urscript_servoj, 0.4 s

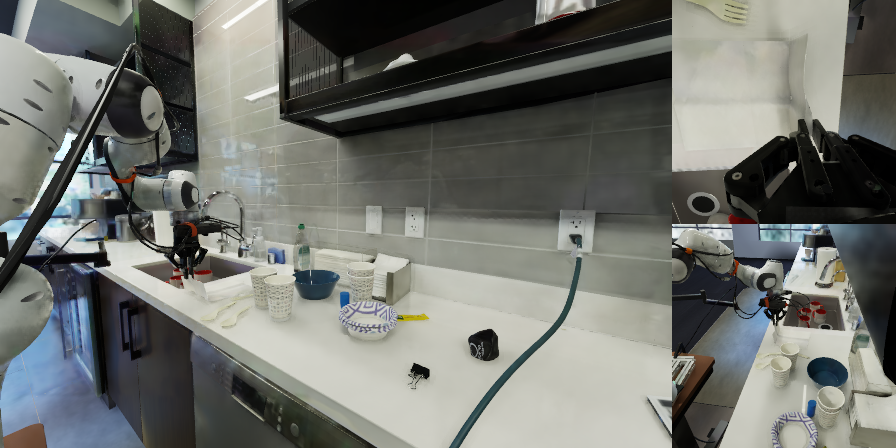R joints 38 25 16 -101 -10 123 -35, 399 511 83, 1 -2 -100, -100 -7 0, 9. Camera 112 -436 347, 73 67 -10, 68 -74 0
servoj([0.6676, 0.4364, 0.2787, -1.7581, -0.1737, 2.1501, -0.6090])
rq_move(229)

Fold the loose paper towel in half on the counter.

servoj([0.6600, 0.3966, 0.2867, -1.8054, -0.1415, 2.1624, -0.6171])
rq_move(255)
